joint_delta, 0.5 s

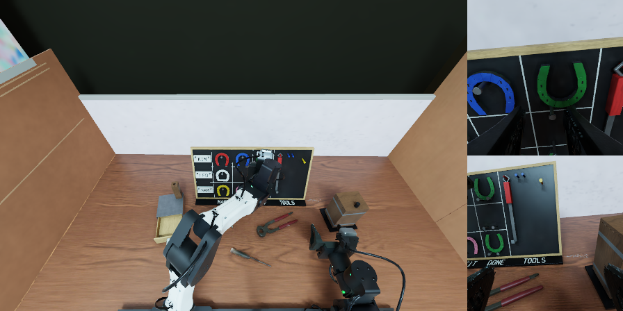R joints 4 2 0 -3 0 6, 244 -239 188, 100 5 -9, 4 -99 -10, 94. L joints -40 111 84 1 -33 -11, 489 -21 246, 94 -3 -35, -6 -99 -8, 31. Camera -44 65 849, 69 3 -72, 2 -100 -2

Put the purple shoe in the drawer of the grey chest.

L499510509497486491501
